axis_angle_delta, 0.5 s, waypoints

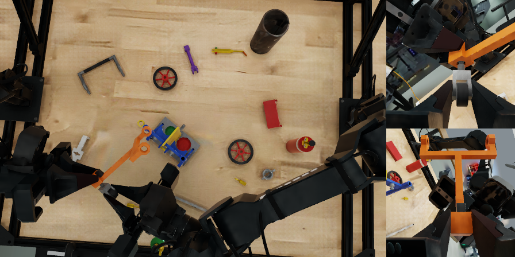R 185 -153 269, -7 99 -13, 39 15 91, 18. L 214 -121 251, -37 -92 -13, -76 38 -52, 16. Camera 148 21 756, -12 -1 -99, -7 100 0

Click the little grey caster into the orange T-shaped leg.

right position: 0.0 0.0 0.0; gripper: 0.0
left position: 0.1 0.7 0.5; rotation: 0.73 -0.47 0.50 13.8; gripper: 0.0
